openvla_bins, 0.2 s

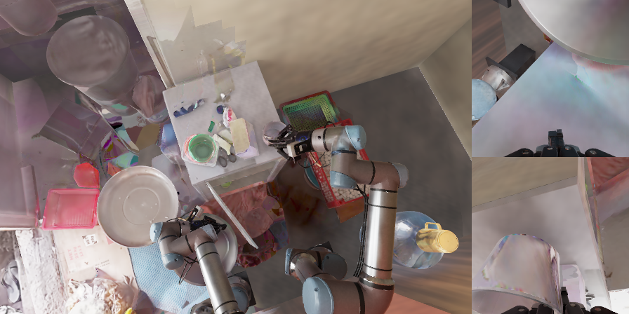R 136 -49 1052, -76 3 65, -7 99 -13, 9. L -57 317 1279, 85 5 52, -39 -60 70, 1. Camera 1705, 0 -26 -96

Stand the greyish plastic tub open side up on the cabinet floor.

131 136 123 126 127 123 0 128 128 128 128 128 128 2
